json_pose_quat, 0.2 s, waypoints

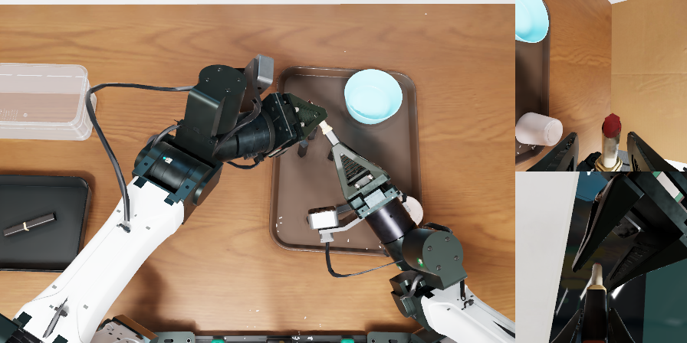R 281 -79 285, 76 57 30, -44 12 89, 14. L 323 -39 302, 38 -84 -38, -2 -42 91, 30. Camera 26 42 908, 34 0 -94, 0 -100 0
{"right": {"position": [0.281, -0.079, 0.285], "rotation": [0.486, 0.162, 0.571, 0.642], "gripper": 0.014}, "left": {"position": [0.323, -0.039, 0.302], "rotation": [0.529, 0.826, 0.095, 0.171], "gripper": 0.030}}

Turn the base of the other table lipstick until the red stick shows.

{"right": {"gripper": 0.000}, "left": {"position": [0.323, -0.040, 0.302], "rotation": [0.529, 0.826, 0.094, 0.169], "gripper": 0.003}}
